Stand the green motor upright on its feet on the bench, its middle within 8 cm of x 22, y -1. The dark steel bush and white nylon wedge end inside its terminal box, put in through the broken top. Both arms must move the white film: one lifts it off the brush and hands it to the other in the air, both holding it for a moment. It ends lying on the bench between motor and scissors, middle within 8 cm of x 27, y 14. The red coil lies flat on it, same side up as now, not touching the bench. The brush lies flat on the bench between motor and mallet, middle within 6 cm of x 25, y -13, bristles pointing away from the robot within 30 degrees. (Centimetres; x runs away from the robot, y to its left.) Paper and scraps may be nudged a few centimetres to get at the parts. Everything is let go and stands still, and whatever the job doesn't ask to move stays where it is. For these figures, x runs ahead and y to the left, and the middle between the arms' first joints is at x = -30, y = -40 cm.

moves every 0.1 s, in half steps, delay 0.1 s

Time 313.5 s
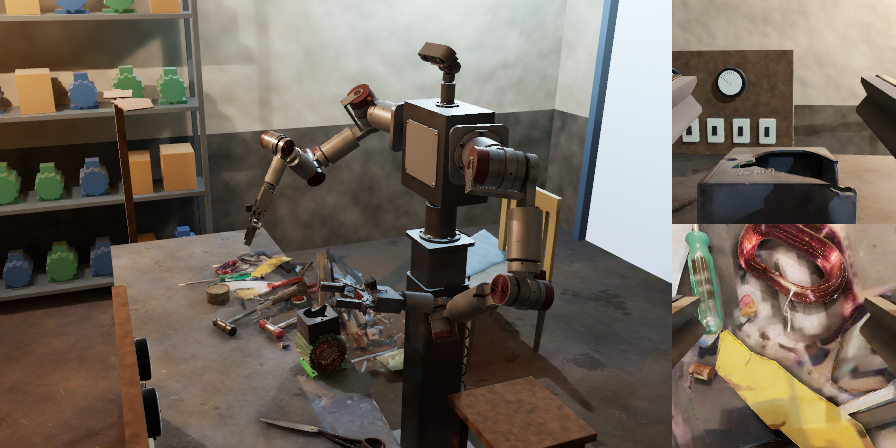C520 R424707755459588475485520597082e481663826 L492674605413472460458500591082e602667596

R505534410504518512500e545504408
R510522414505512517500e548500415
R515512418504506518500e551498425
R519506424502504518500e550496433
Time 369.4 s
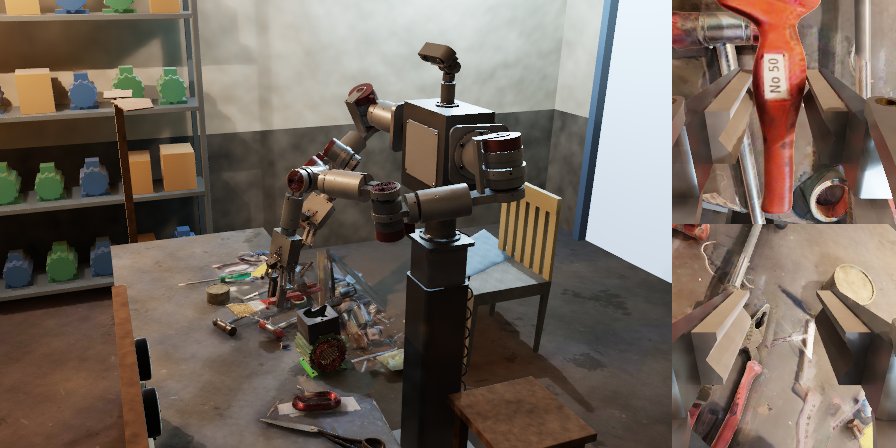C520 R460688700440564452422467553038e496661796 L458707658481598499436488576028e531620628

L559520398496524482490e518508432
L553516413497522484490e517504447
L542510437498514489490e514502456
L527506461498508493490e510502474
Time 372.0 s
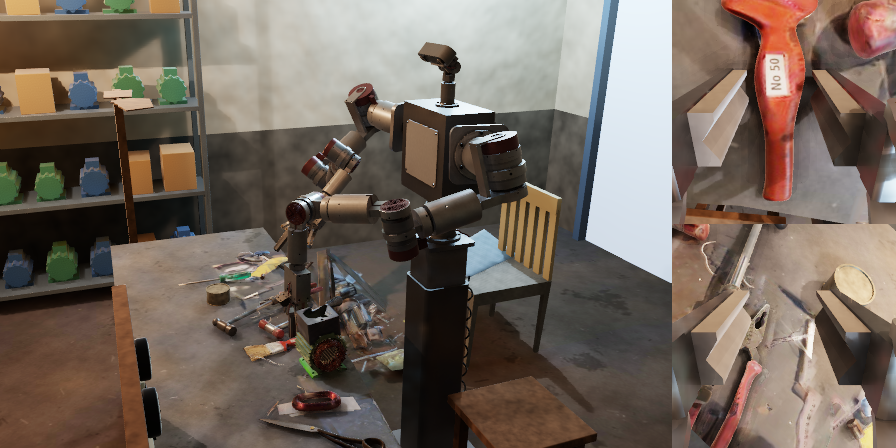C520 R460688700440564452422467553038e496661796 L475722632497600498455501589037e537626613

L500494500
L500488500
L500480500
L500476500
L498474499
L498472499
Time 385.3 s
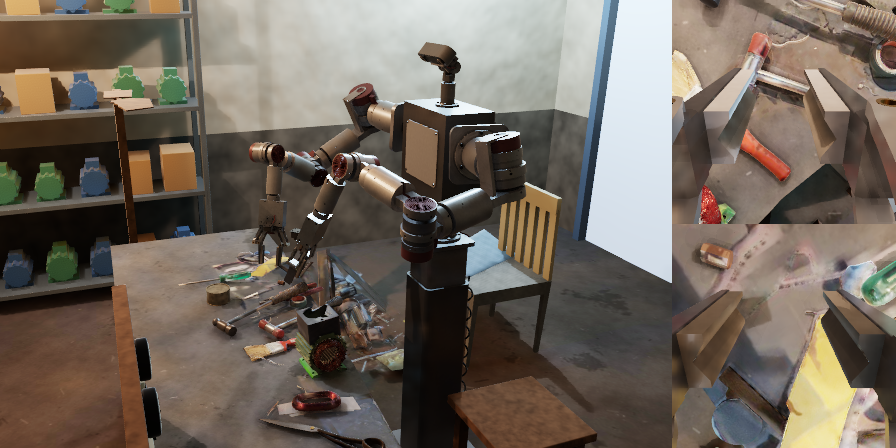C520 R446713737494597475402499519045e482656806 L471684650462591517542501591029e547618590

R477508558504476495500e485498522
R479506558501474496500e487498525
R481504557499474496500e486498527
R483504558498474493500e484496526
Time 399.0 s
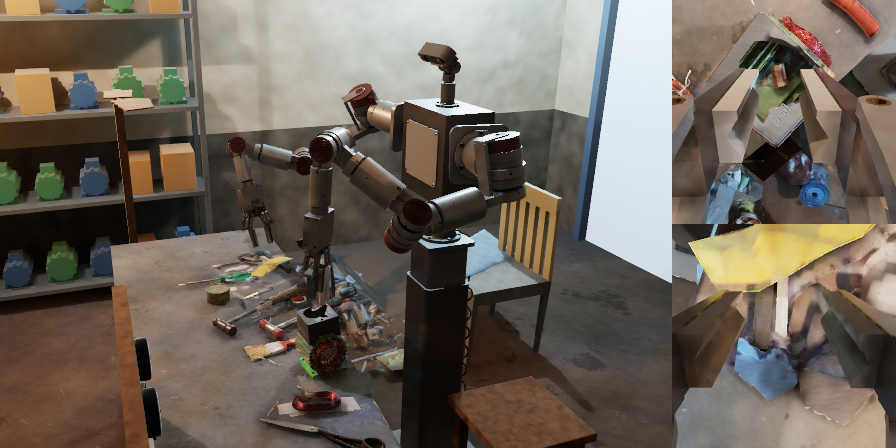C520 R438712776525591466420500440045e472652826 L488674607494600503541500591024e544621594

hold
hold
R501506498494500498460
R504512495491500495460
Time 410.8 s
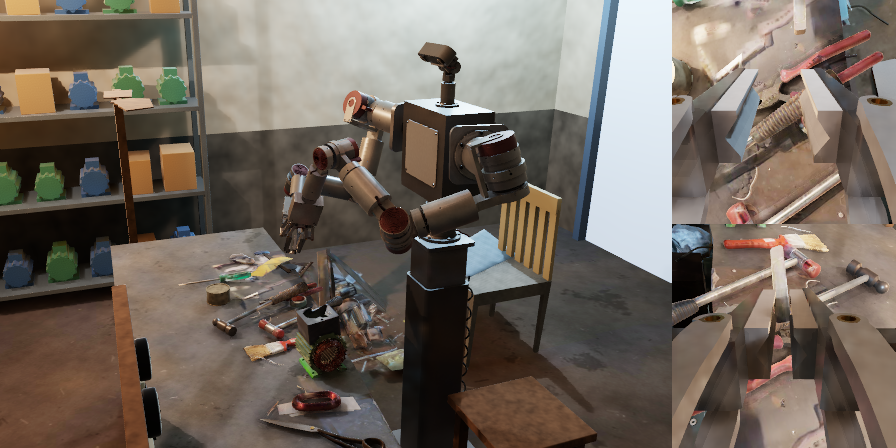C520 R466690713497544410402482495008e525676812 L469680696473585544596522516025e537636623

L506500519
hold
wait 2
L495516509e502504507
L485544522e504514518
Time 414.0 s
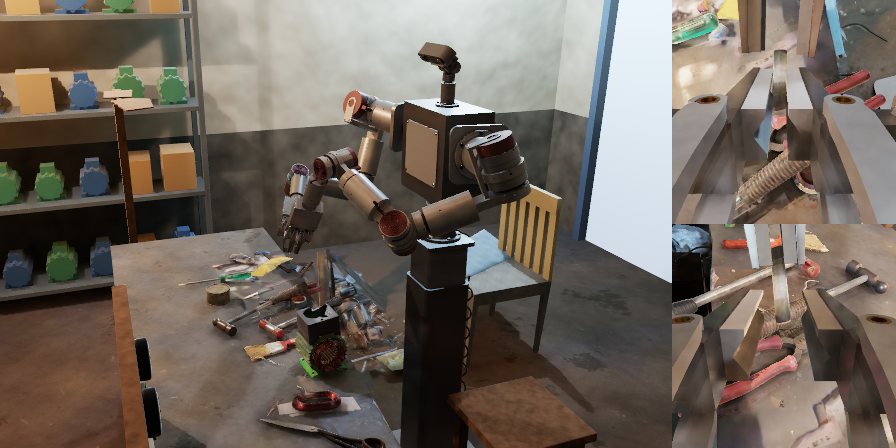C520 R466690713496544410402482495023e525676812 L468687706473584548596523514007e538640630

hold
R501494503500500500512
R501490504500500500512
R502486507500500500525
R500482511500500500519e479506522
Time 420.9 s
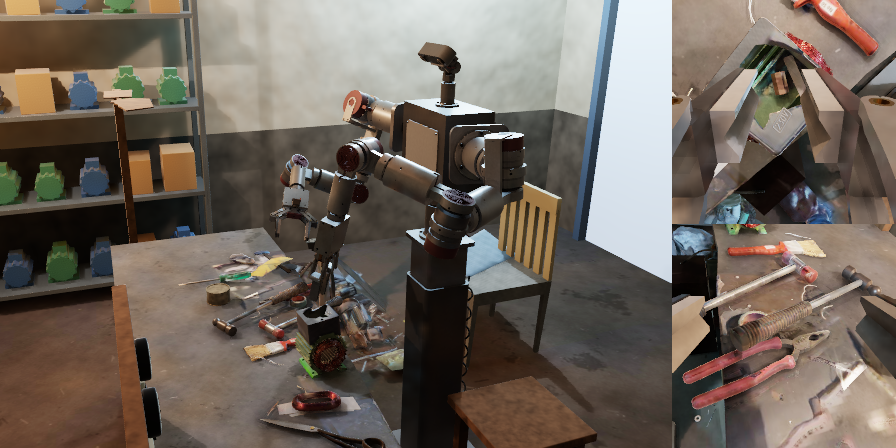C520 R466684717497545411402483494079e520677817 L489675606479597509542501591030e563608575

L499472502500500500535
L499472502500500500524
L498478499500500500528
L497482501500500500516
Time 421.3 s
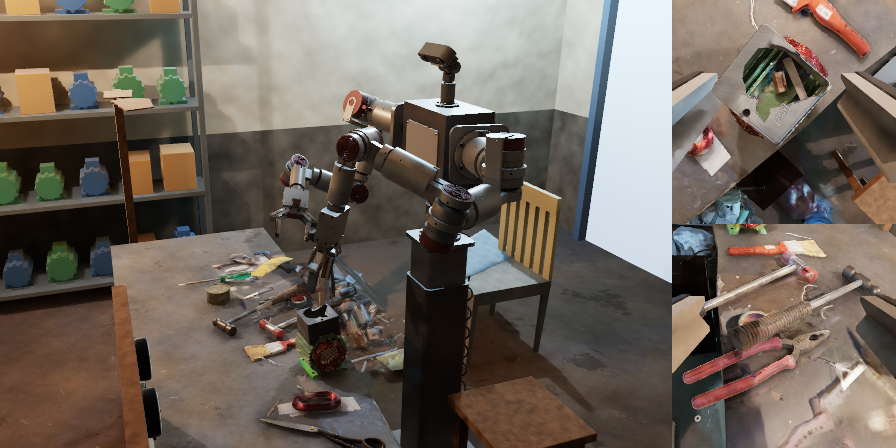C520 R466684717497545411402483494079e520677817 L489669606479597509541501591069e562606575

L500490500500500500510
L500496500
hold
hold
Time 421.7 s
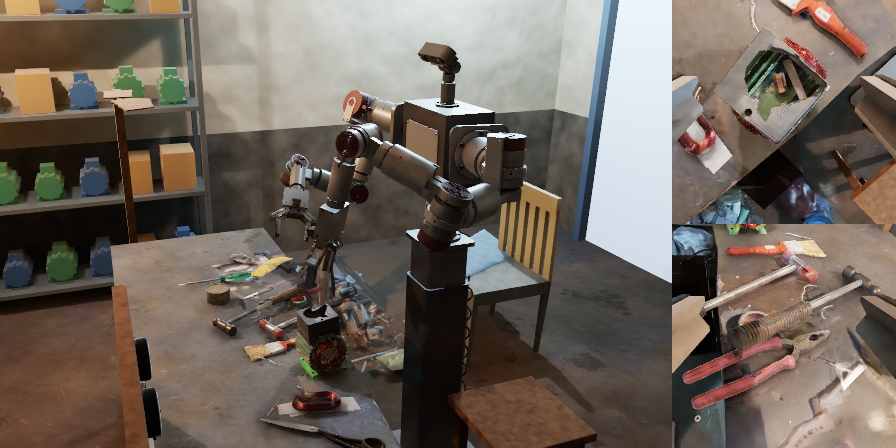C520 R466684717497545411402483494079e520677817 L489667606479597509541500591081e562605576

hold
hold
hold
hold
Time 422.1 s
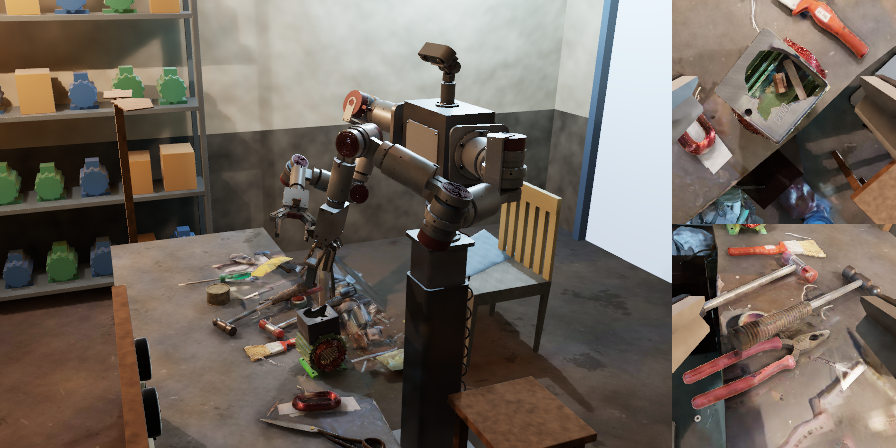C520 R466684717497545411402483494079e520677817 L489667606479597509541500591081e562605576

hold
hold
hold
hold
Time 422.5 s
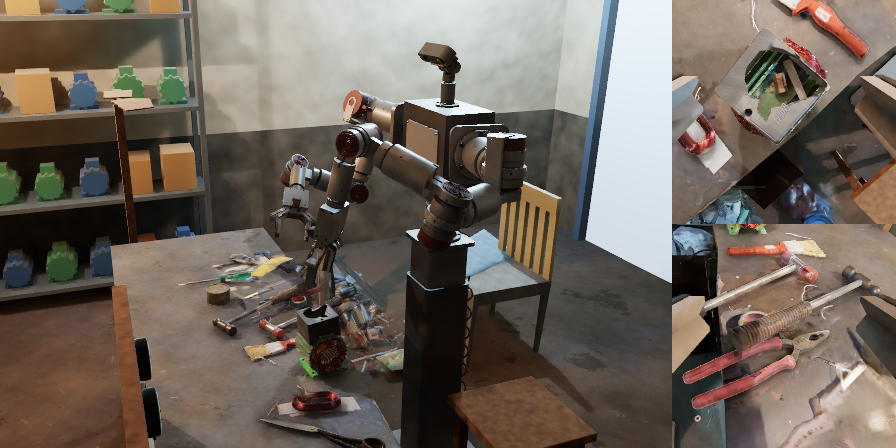C520 R466684717497545411402483494079e520677817 L489667606479597509541500591081e562605576

hold
hold
hold
hold
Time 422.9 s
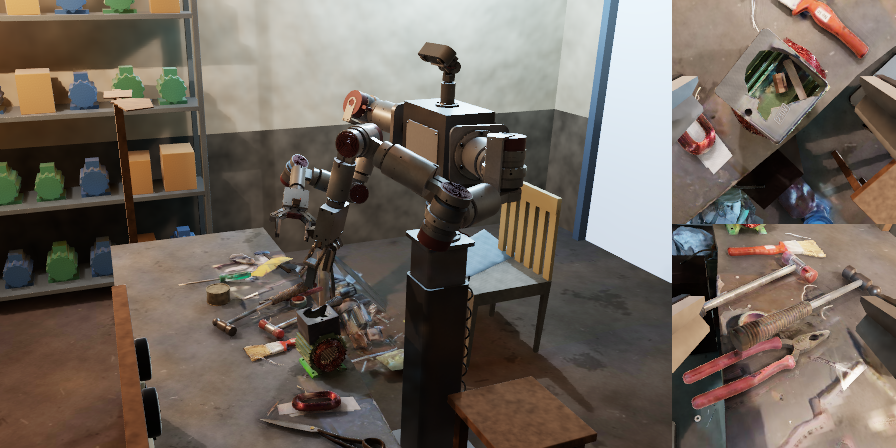C520 R466684717497545411402483494079e520677817 L489667606479597509541500591081e562605576

done
